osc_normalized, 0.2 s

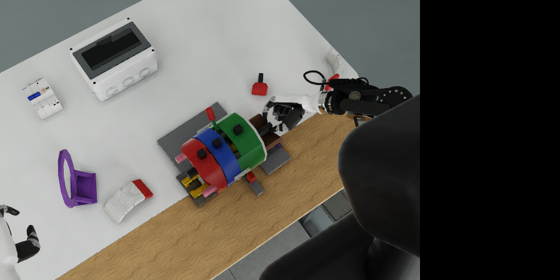R 417 -165 69, -8 99 -14, 99 7 -9, 11, tips -109 119 150, -122 158 165, -106 114 121, -122 112 104, -143 110 95. L 417 409 290, 46 -65 -61, 88 24 41, 29, tips 48 112 187, 51 176 197, 52 125 145, 71 130 131, 93 133 126. Camera 27 244 1173, 36 -22 -91, -52 -85 0

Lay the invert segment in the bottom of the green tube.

[-0.003, 0.043, 0.001, 0.010, -0.011, 0.000, 1.00, 0.000, 0.000, 0.000, 0.000, 0.000, 0.000, 0.000, 0.000, 0.000, 0.000, 0.000, 0.000, 0.000, 0.000, 0.000, 0.000, 0.000, 0.000, 0.000, 0.000, 0.000, 0.34, 0.000, 0.000, 0.000, 0.000, 0.000, 0.000, 0.000, 0.000, 0.000, 0.000, 0.000, 0.000, 0.000, 0.000, 0.000]
